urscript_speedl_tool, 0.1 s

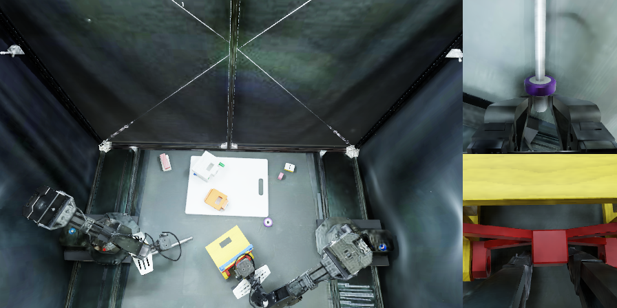R 62 1199 73, -41 71 58, 82 0 57, 22. L -323 1228 107, -9 99 -5, 40 -1 -92, 18. Camera 1254, 2 91 42, 100 -3 0

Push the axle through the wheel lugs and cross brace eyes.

speedl(in_tool([0.000, 0.000, 0.000, 0.00, 0.00, 0.00]), a=5) # right
rq_move(255) # right
speedl(in_tool([0.015, 0.068, -0.087, 0.00, 0.01, -0.06]), a=5) # left
rq_move(255) # left
